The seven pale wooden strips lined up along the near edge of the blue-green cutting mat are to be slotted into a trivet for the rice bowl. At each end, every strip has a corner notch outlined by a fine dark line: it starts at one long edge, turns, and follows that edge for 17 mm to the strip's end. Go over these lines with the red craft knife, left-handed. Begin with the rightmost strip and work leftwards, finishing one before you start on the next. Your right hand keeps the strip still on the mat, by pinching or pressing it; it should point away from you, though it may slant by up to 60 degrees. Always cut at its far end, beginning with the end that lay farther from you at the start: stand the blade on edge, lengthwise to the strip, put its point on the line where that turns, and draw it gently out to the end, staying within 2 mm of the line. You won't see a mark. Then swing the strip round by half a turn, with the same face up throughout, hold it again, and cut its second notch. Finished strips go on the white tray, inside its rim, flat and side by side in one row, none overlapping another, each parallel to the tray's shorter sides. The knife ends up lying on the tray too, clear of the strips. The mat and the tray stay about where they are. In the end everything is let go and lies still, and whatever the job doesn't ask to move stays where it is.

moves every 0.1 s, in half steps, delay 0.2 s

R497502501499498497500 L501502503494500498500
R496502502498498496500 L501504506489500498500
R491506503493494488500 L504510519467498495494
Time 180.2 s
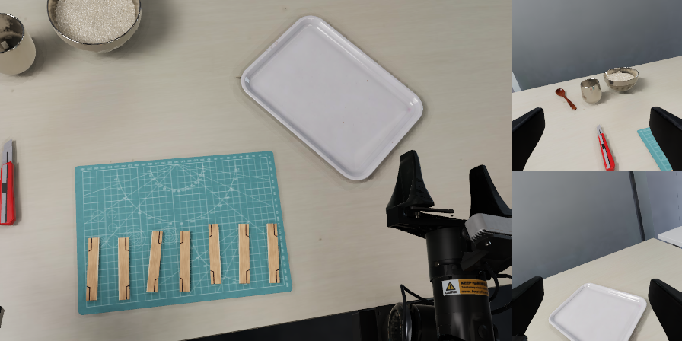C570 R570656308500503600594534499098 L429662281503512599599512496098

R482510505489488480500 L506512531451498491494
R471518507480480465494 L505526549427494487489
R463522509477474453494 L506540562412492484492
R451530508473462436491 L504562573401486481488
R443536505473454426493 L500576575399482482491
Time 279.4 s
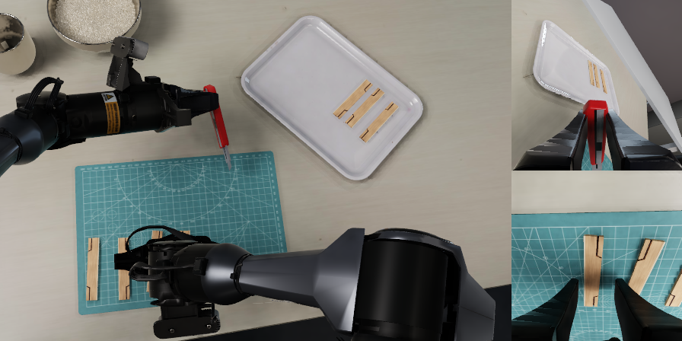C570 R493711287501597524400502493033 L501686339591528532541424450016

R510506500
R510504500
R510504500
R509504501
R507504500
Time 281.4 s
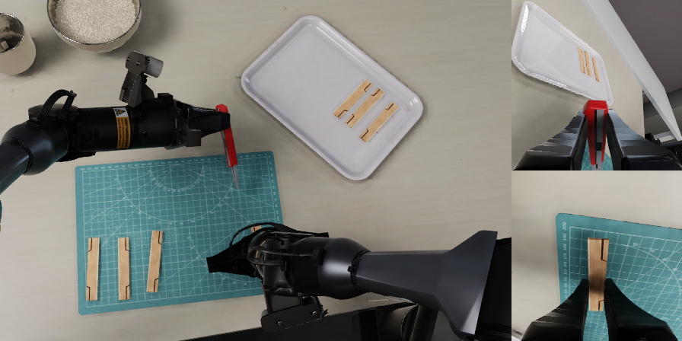C570 R525709290498598522403504475014 L509688328594528522535424445016

R494514505504496505490 L552520434501518491490
R497512505 L540518448500514493490
R499508502 L530518460499510494490
R497502501 L517514478498506496490
L509512487
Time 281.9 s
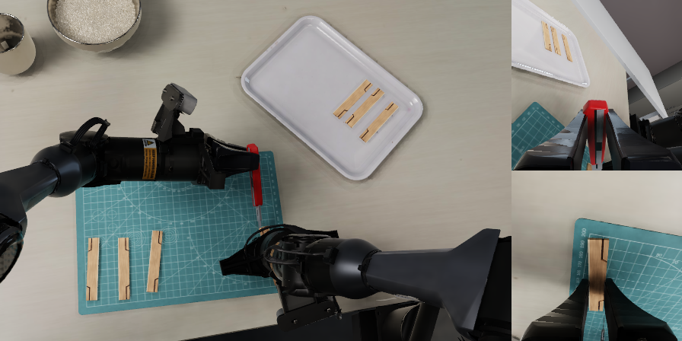C570 R526711290496597523404502473014 L518690318596524512527425440016

L506510492
L504510493
L504510493
L504510493
L503508495
L502504497
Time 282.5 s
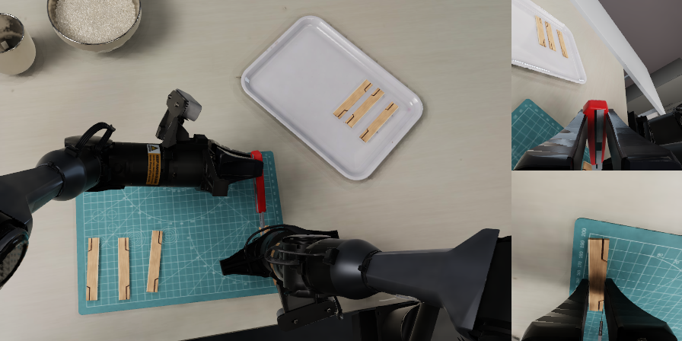C570 R526711291496597524404502473014 L518691317597524511526424440016

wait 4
L503500499
hold
L503502499
L504504501
L503508502
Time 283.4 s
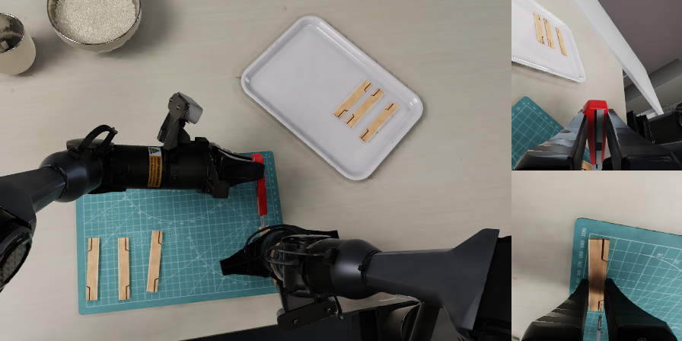C570 R526711291496597524404502473014 L519691316597523511525424440016

L502512501
L501510503
L501504503
L498504503
L497504505
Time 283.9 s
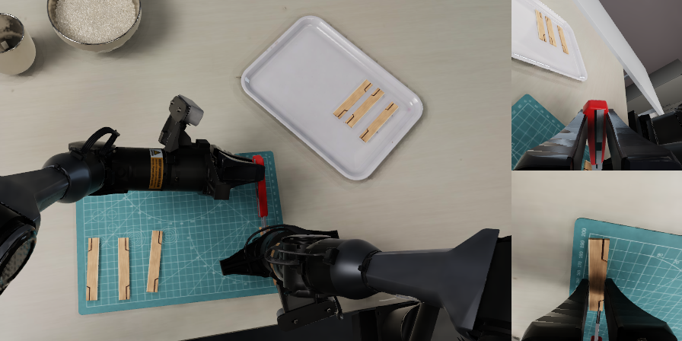C570 R526711291496597524404502473014 L519693316597523511525423441016

L496502507
L497502508
L498502511
L495502514
L494502515
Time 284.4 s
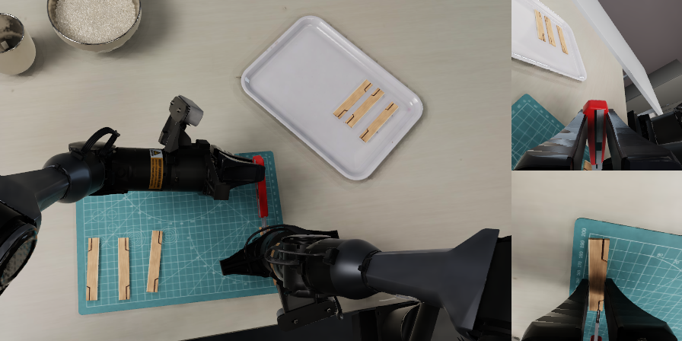C570 R526711291496597524404502473014 L519693316597522511524423441016

L493502514
L494502513
L494502513
L494502515
L494502515
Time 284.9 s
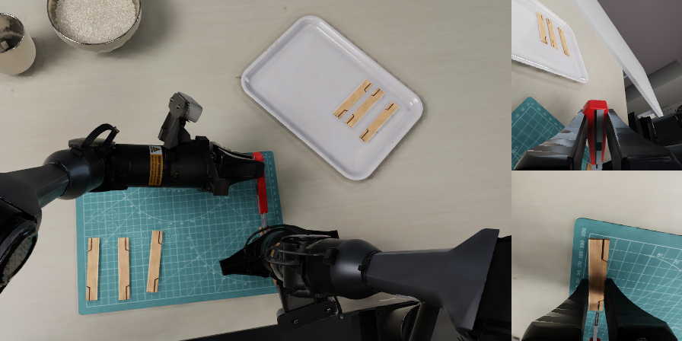C570 R526711291496597524404502473014 L519693317597522511524423441016

L493502514
L493502514
L493502514
L493502514
L493502514
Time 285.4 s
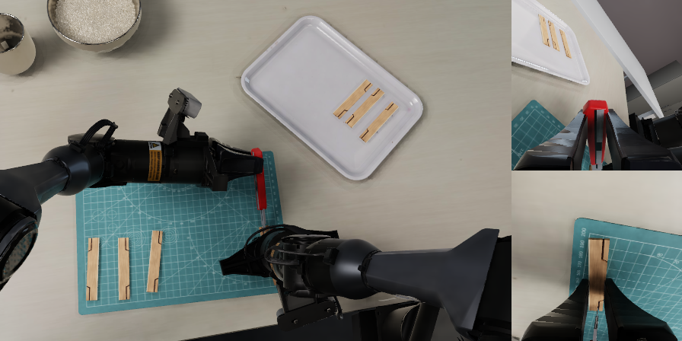C570 R526711291495597524404502473014 L518693319597522511524423441016

L493502514
L494496515
R500498500 L493490517
R500488500 L488488521502498504490
R500476500 L483488525502494504490
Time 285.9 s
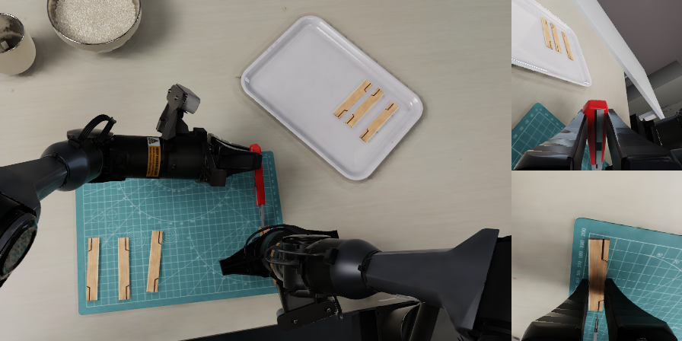C570 R526711291495597524404502473014 L518692321597522510524423441016

R500470500500506500490 L472482537501490506490
R503464499500510500490 L464474546501486506490
R507474500498528499490 L453468555501482506490
R508482498499542497490 L450464560503480507490
R507488497498568499490 L447470561503478507490
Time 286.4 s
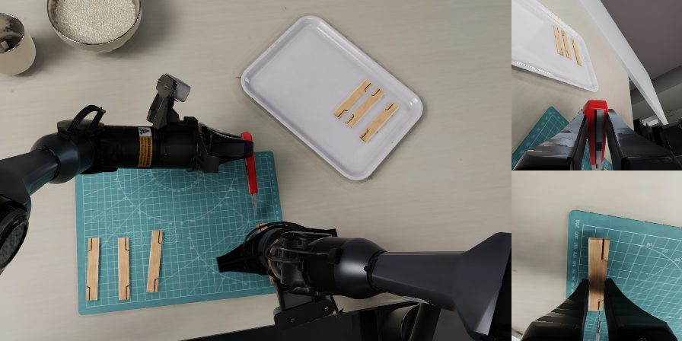C570 R525708291495597523403501476014 L513691326596524516529422444016

R509492497499590497490 L448474559503478507490
R511496495499616497490 L455478552503482507490
R513496495499632497490 L461480546503484507490
R512494493499646497490 L472480534504488505490
R513494492499652497490 L480482525504492505490
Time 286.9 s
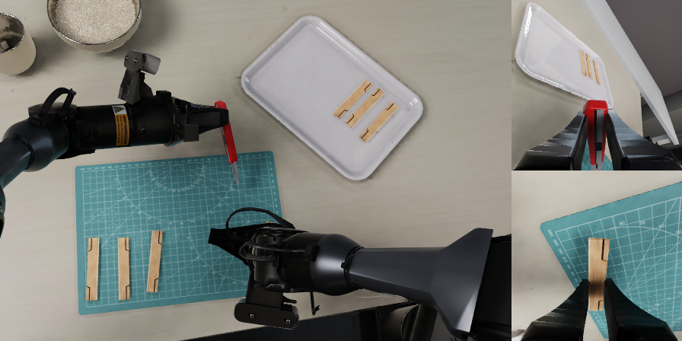C570 R524707290511597521411501545014 L504688336592527529539423450016

R513494492498658496490 L488482518505496503490
R516494491498660496490 L491484513505498503490
R514492490497658498490 L493484510505498503490
R512492489497658498490 L493484510
R510492490497656498490 L493484510
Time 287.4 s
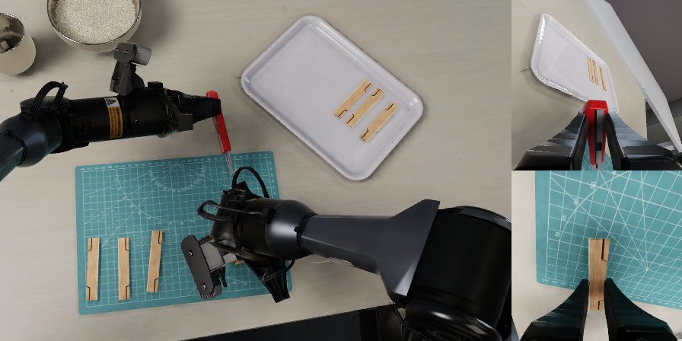C570 R524707290524597503486500599014 L502688338591528530540423451016

R508492488495654497490 L493484510
R505492489495640497490 L494488508
R503490488495626497490 L497492505
R503490488496602499490
R506492487496584499490
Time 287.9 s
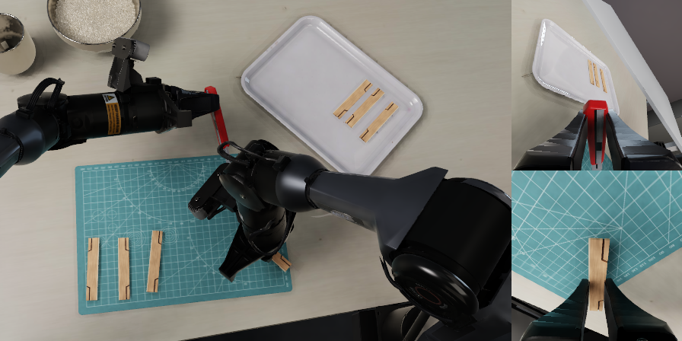C570 R524708289515597480581499559014 L501686339591528531541424449016

R504496491497558501490
R502500494499540502490
R501508496499522502490
R502514497499512502490
R503514495499506502490
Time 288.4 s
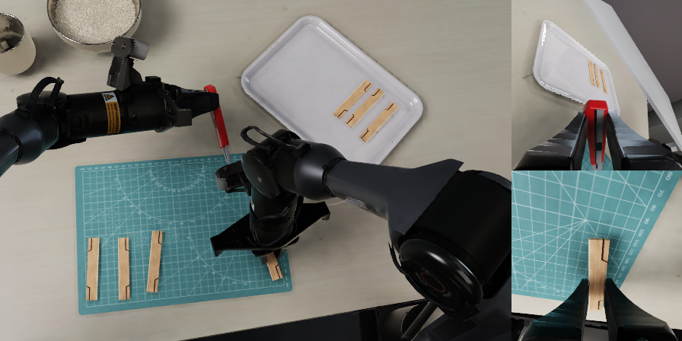C570 R524709289509597476595499531014 L501686339591529531541424449016

R504512493
R504504493
R503500495
R504498493
R504498493
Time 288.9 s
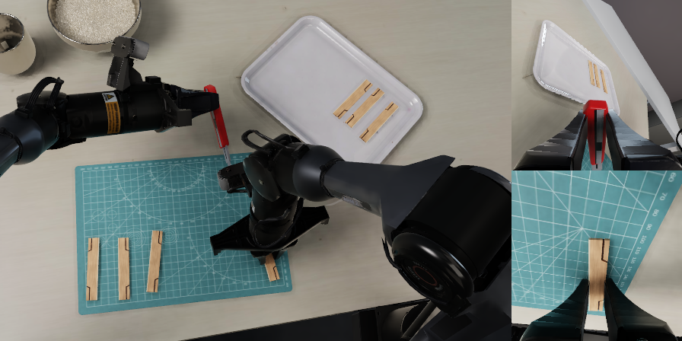C570 R524711289508597476596499529014 L501686339591529531541424449016

R504492493502504501521
R506486492506504502521
R505488489524502507516
R503488488540502513500
R502490489555500518500 L506502495
R502490494564500519500 L511502488501504498490
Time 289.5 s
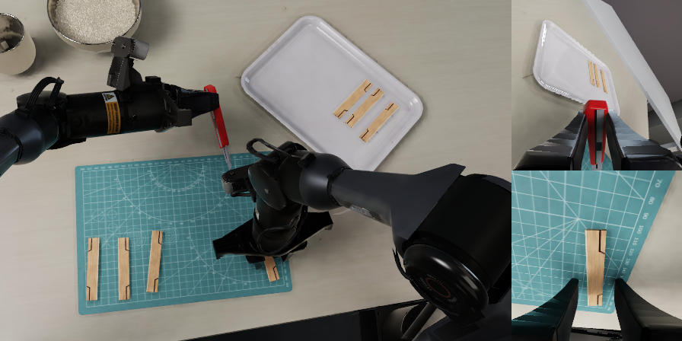C570 R526711286505599489596499527033 L501686339591529531541424449016

R499494497557500519500 L524504472501508498490
R498496499546500517500 L535504459501512496490
R496500502530500513500 L549506442501518496490
R496500502516500508500 L560506430500520493490
R497498501508500506500 L563510425500522493490
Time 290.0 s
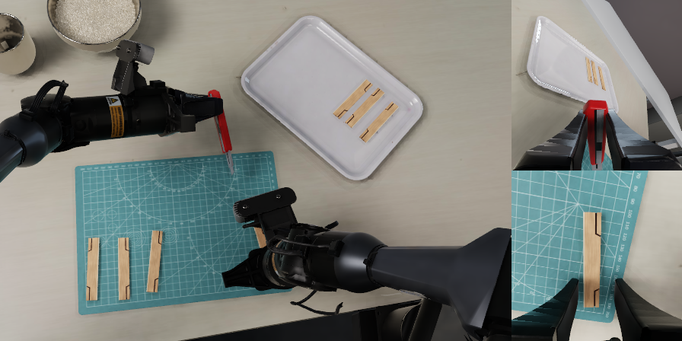C570 R527711285497598520596497527033 L505687335592528528539425447016

L562516423501522491490
R503496499 L556520429500520493490
R504496498 L549526434500518493490
R504498498 L535528452496512495490
L526524465495508497490
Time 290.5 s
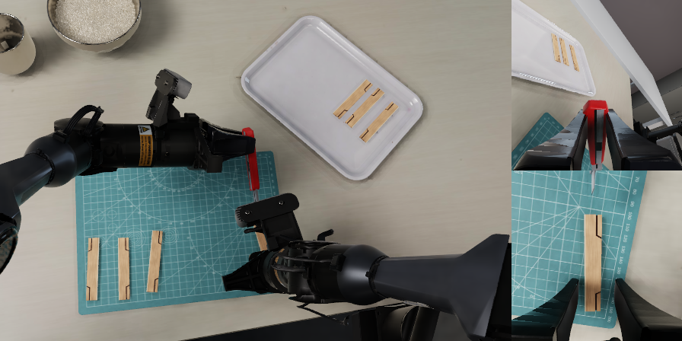C570 R527712285495597523596498526033 L517688322596525515528425440016

R501502498502498501467 L515520479497504498490
R504504498502498501467 L507516486
R506504499500498500481 L503516488
R507504497501500498487 L502514489494502498490
R507504497499498497487 L502514489494502498490
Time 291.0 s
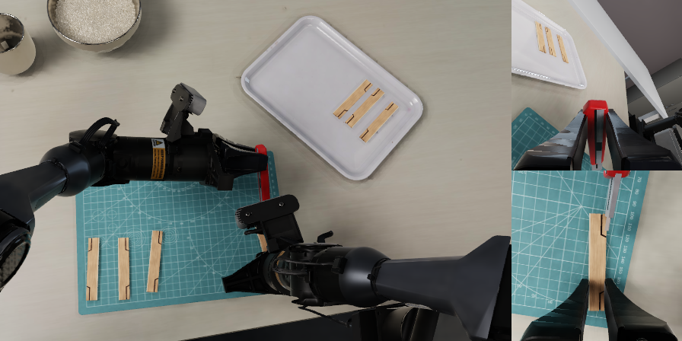C570 R526712285494597524596500527014 L520689319596524512526426438016

R507504497499500497487 L502514489494502498490
R508504498 L502512489
R507504497 L502508494
R507504497 L501502498
R507504497
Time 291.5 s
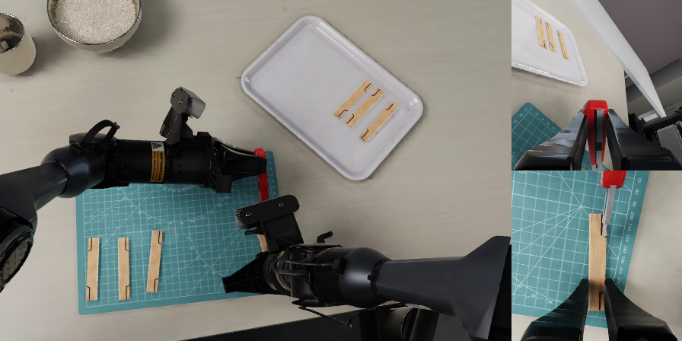C570 R526712285494597524596500527014 L519691318597524511525424440016

R506504499
R506504499
R506504499
R506504499
R506504499
R506504499
R506504499
R506504499 L499500502
R506504499 L497500505
R506504499 L496502507
R506504499 L497504508
R506504499 L497508508
R506504499 L496510507
R506504499 L496508507
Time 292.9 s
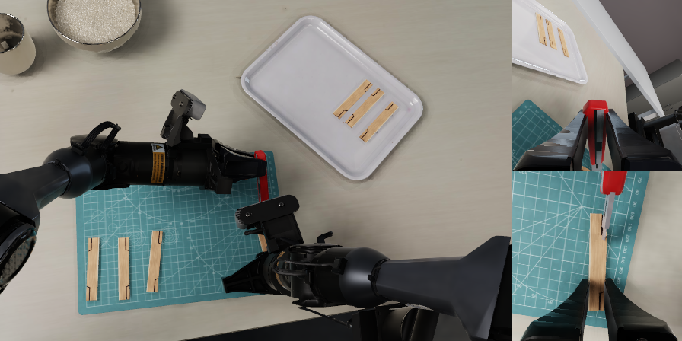C570 R526712285494597524596500527014 L520692318597523511525423441016

R506504499 L496502507
R506504499 L494502508
R506504499 L493502510
R506504499 L494502513
R506504499 L493502514
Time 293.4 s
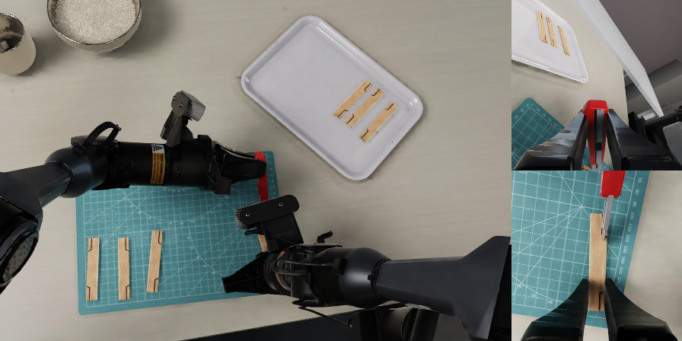C570 R526712285494597524596500527014 L519693318597523510524423441016

R506504499 L493502514
R506504499 L493502514
R506504499 L494502513
R506504499 L494502513
R506504499 L492502512
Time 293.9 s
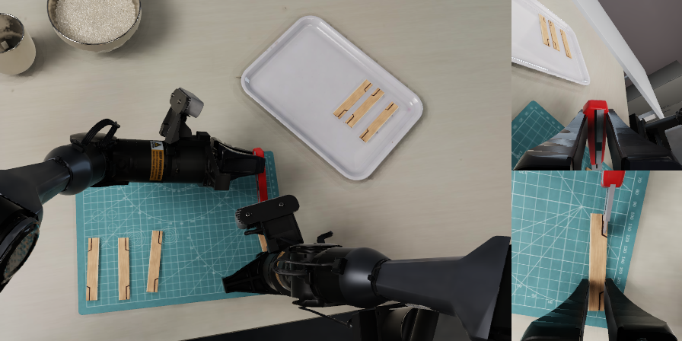C570 R526712285494597524596500527014 L519693319597522511524423441016

R506504499 L492502512
R506504499 L492502512
R506504499 L494502513
R506504499 L494502513
R506504499 L492502512
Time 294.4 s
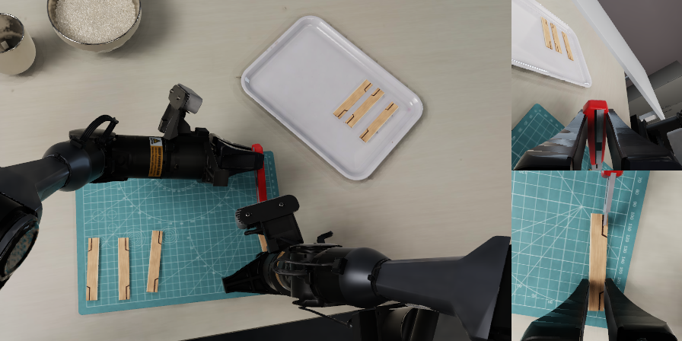C570 R526712285494597524596500527014 L519693321597522511524423441016

R506504499 L492502512
R506504499 L492502512
R506504499 L494502513
R506504499 L495502511
R506504499 L494502508
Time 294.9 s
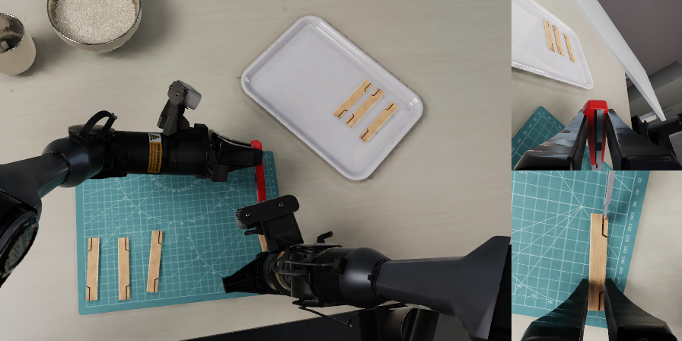C570 R526712285494597524596500527014 L518693322597522511524423441016

R506502499 L494502505
R506504499 L494502505
R506504499 L496502507
R506504499 L496502507
R506504499 L497500505
R506502499 L498500503
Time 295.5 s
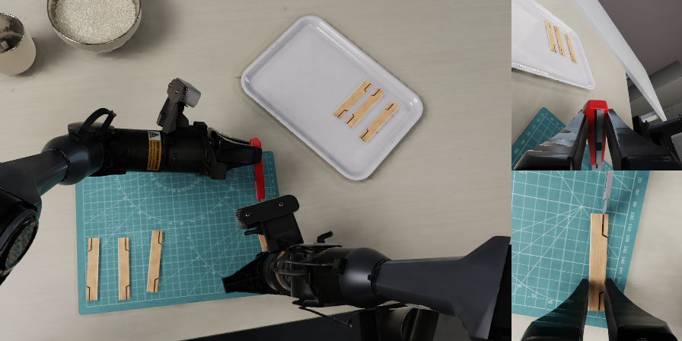C570 R526712285494597524596500527014 L518693323597523511524423441016

R506504499
R506504499
R506504499
R506504499
R506504499
R506504499
R506498499 L489494509500496500490
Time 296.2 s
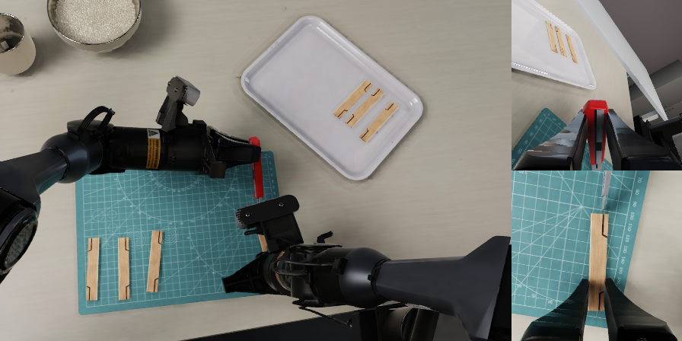C570 R526712285494597524596500527014 L518693323597523511525424440016

R506492499 L480490518499492502490
R506466499 L465478534499486502490
R506440499 L454466543499482504490
R507436512500506500490 L446462551499478504490
R505442525499510502490 L442466553499476504490
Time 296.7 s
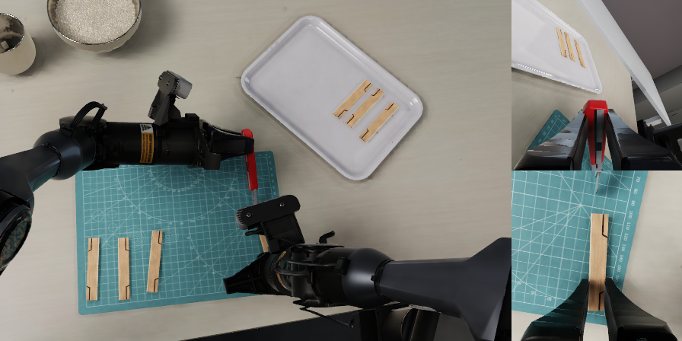C570 R527708285495597524596498528014 L512691329595525518531424443016

R514462561501524503490 L449476547499478504490
R524476586501534503490 L453482541499482504490
R534484620501548503490 L468484529498488503490
R541488642502556501490 L479484517499492502490
R545490659502560501490 L492484509
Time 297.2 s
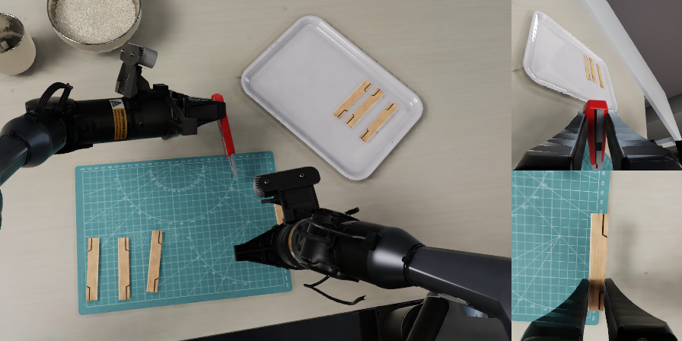C570 R533703300500597524600499505014 L502688338591529530541424450016

R547490665502562501490 L498486503
R552490669502564501490 L500488500
R555490668500564500490 L500488500
R556490659500564500490 L500488500
R555488651500562500490 L500488500
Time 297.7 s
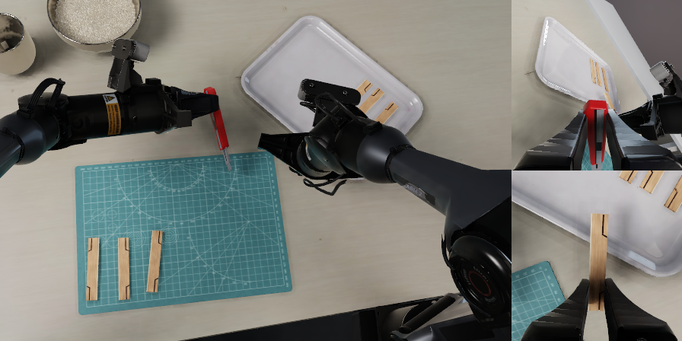C570 R541704330509597522594499466014 L501688339591529531541423451016

R545490622500552500490 L500490500
R536492597500542500490 L500492500
R524502560500528500490
R515508535500518500490
R509516518500510500490
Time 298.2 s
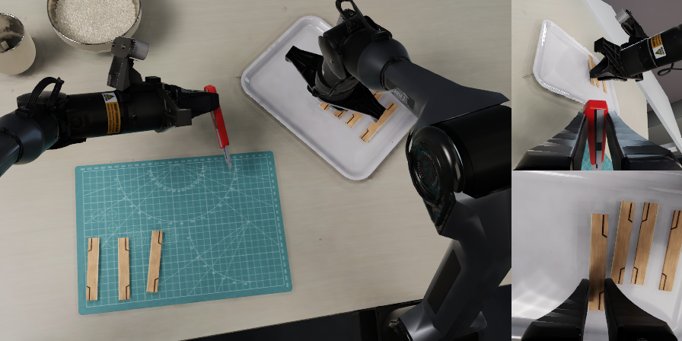C570 R549706354516597517578498437014 L501686339591528531541424450016

R505516513
R504508512
R503500514507502500490
R503492514507500500490
R504490512
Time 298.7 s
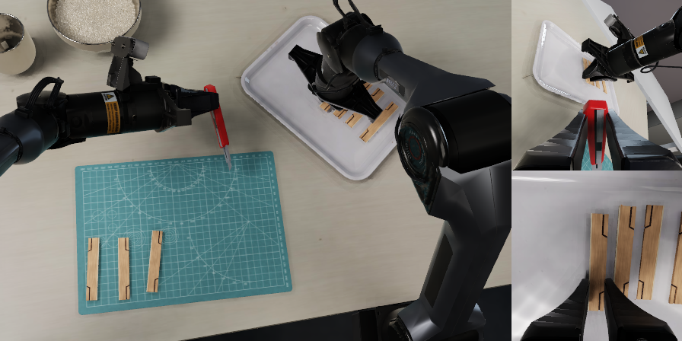C570 R550710354517597515576497435014 L501686339591528531541424450016

R503490509
R503490509
R503490509
R502490508
R502490508
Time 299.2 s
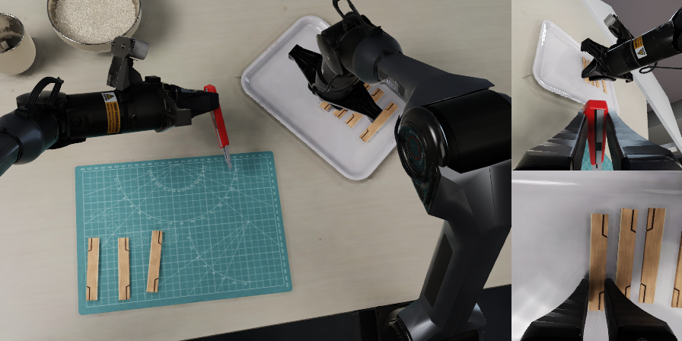C570 R550710354517597516576497435014 L501686339591528531541424450016

R500490507
R500492507
R498492506
R498494503
R499496502
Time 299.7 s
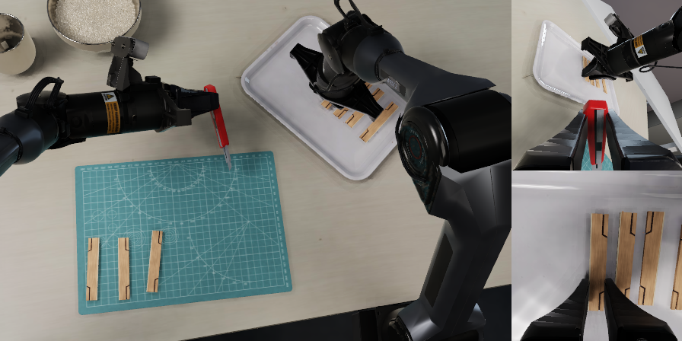C570 R551710355517597516576498435014 L501686339591528531541424450016

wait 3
R499506497
R499512497
R498514499
R499516497
R501514496
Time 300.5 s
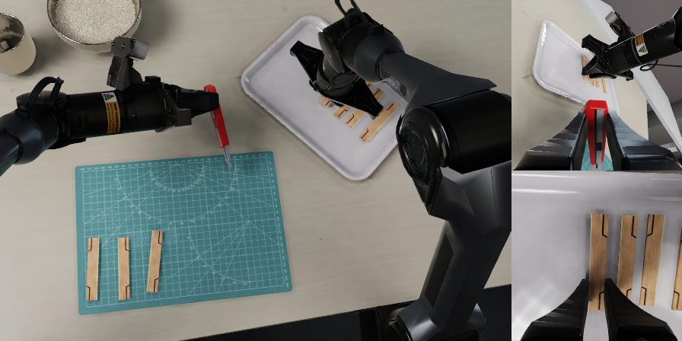C570 R550709356517597518575499434014 L501686339591528531541424450016

R499514494
R500512493496500499514
R500510493496500499508
R500496493496500499505
R500482493
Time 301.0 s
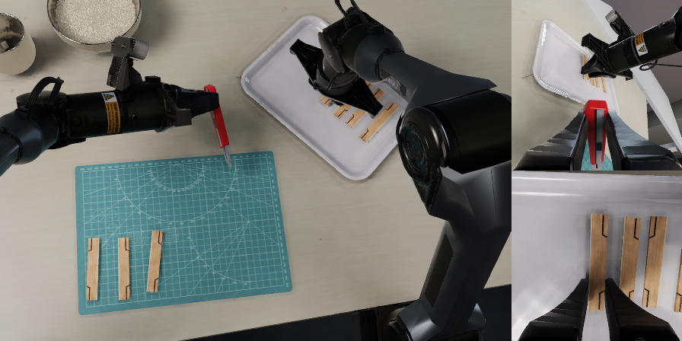C570 R550709356517597518575500434023 L501686339591528531541424450016

R500468490496496499500
R498460484496492499500
R497470472493480503500
R495482461492468504500
R492496437488446504500
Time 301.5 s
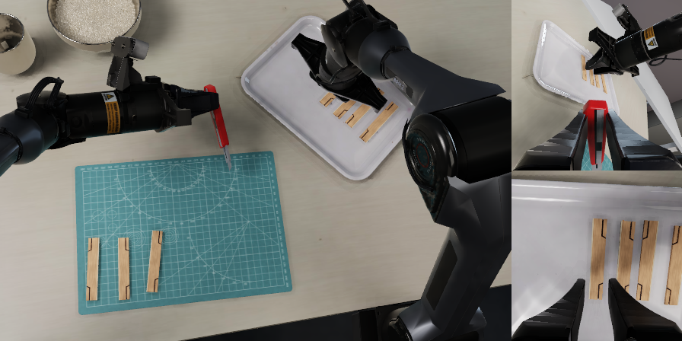C570 R550703356516597520578500438021 L501686339591528531541424450016

R491504421486430503500
R480506404485406504513
R473504394484390506513
R461504384481374504507
R449506376480362501500
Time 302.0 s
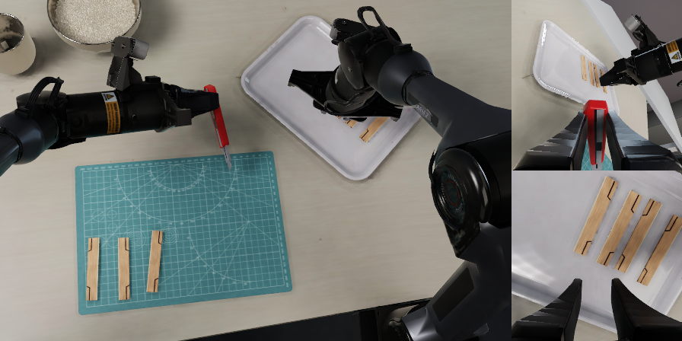C570 R548701338503599515600498492033 L501686339591528531541424450016

R437506372481354496500
R431508366480350491500
R422508369480350487500
R415508372482352483500
R407508384485352480500
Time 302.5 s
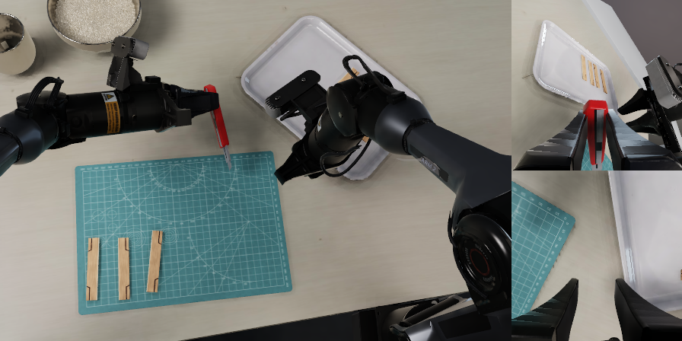C570 R535700315497600503559499581034 L501686339591528531541424450016

R403508390490352476500
R396506408497352476500
R391510419500352476500
R390512430504354476500
R389512439509356477500
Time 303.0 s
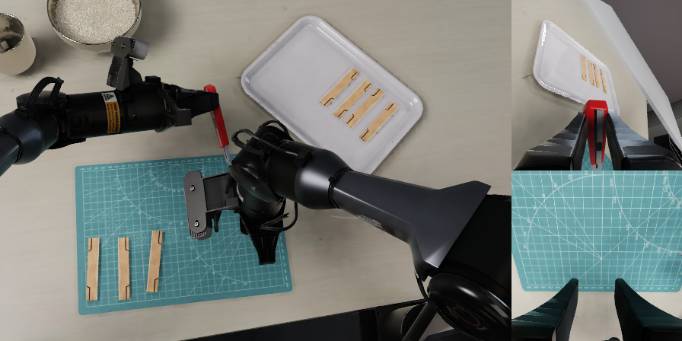C570 R511700296508600504459499591034 L501686339591528531541424450016

R398514450511368481500
R406514460512380482500
R424516473512400486500
R437516479511414488500
R455516484507438490500
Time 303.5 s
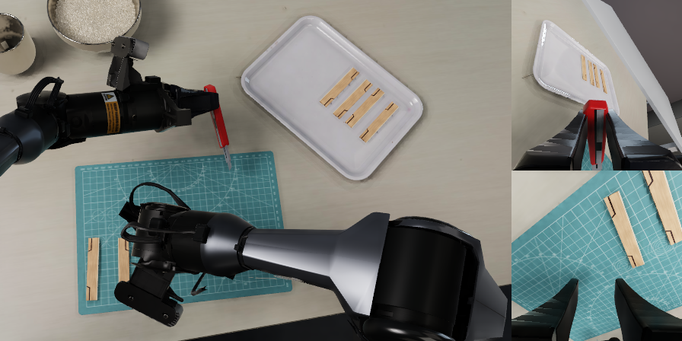C570 R492701288506598519406499535034 L501686339591528531541424450016

R465516488504452493500
R477514491502470497500
R487514494502482497500
R495512494499490497500
R497514493499494497500
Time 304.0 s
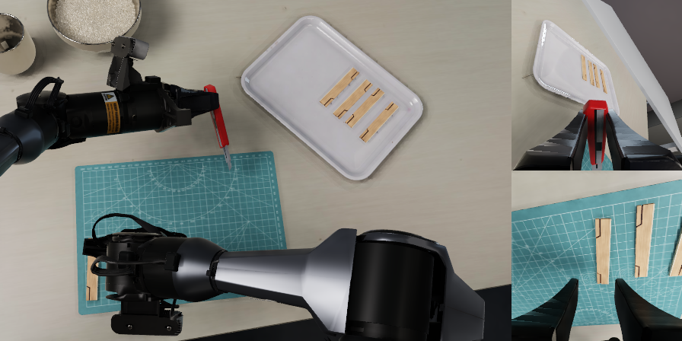C570 R485702287503597524400502506034 L501686339591528531541424450016

R499514494499494497500
R499512494
R500514493
R501512496
R499508497
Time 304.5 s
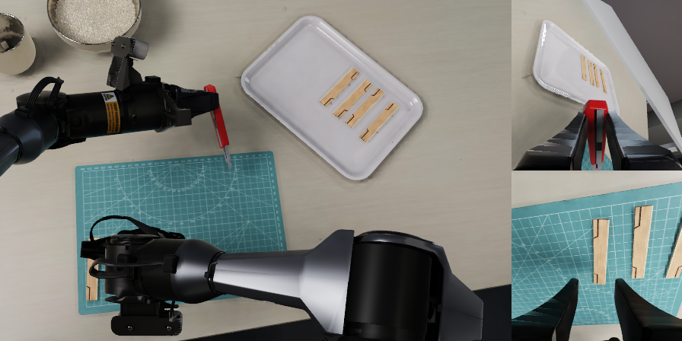C570 R485702286503597524400502504034 L501686339591528531541424450016

R501504498
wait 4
R500506500
R499512502
R499520502
R499526502
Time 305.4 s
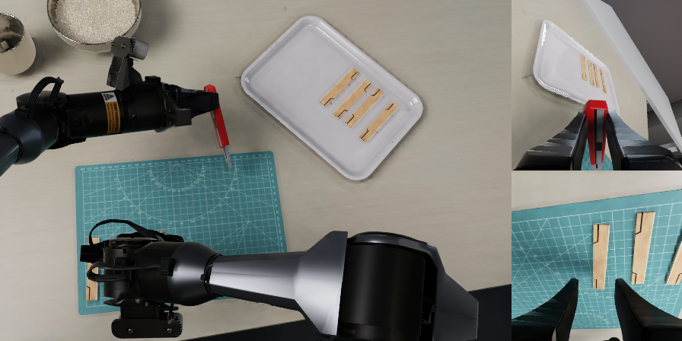C570 R484704286503597524400503503034 L501686339591528531541424450016

R501530503500500500500
R501534503
R503530502
R503526502
R503518502
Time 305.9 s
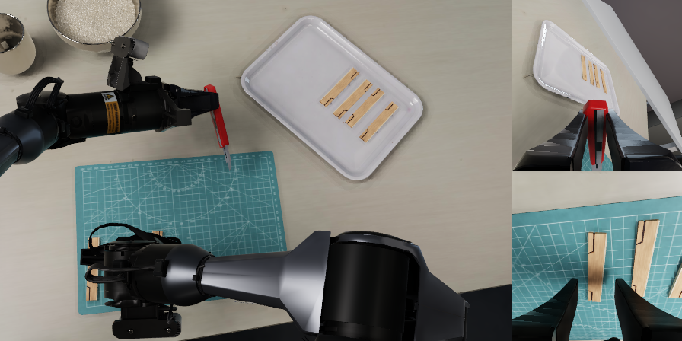C570 R484710286503597524400503501034 L501686339591528531541424450016

R503512502
R504506501
R504504501
R504504501
R504504501
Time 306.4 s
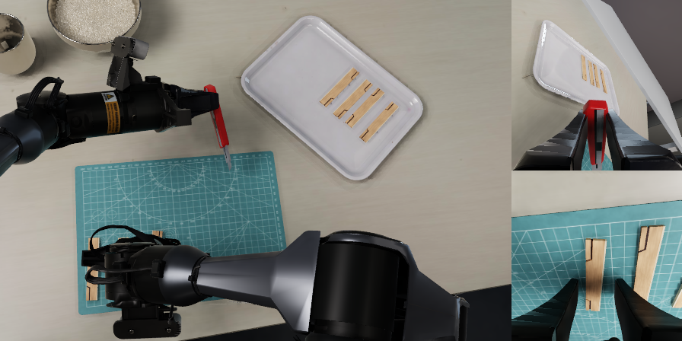C570 R483711286502597524400502501034 L501686339591528531541424450016

R504504501
R504504501
R504502501499500497466
R504500501499500497466
R506488502499500497481
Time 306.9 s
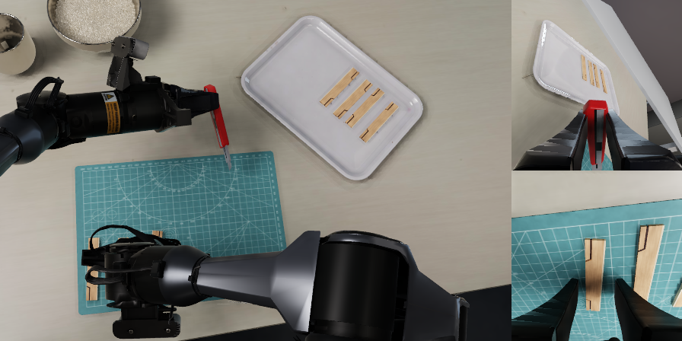C570 R483711287502597524400501501017 L501686339591528531541424450016

R506476502499500497487
R522474503499496497487
R537470503499494497487
R568474507500486500490 L501500498
R591480511499482502490
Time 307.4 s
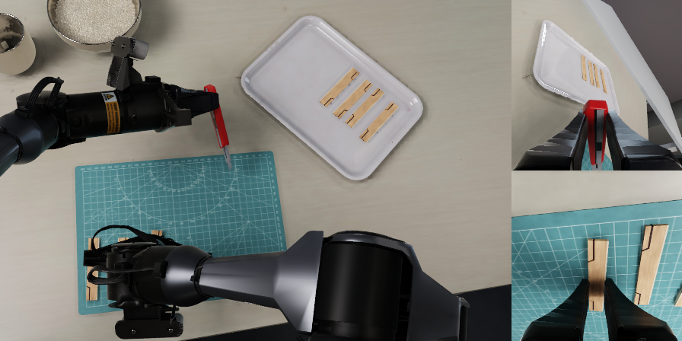C570 R488710287504597524400504499014 L501686339591528531541424450016

R609484514499476504490 L507502493500502500490
R613486519500472507490 L512504486501504498490
R613486519500470507490 L526504469501508498490
R611486518501470506490 L538504455502512497490
R589490515501474506490 L552504438501518496490
